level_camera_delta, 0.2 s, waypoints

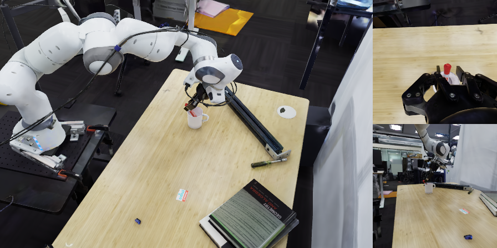R 9 951 1057, -52 83 22, 40 1 92, 44. Camera 1061, 0 71 70, 100 0 0

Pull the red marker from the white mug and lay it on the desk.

R497501499500499498499
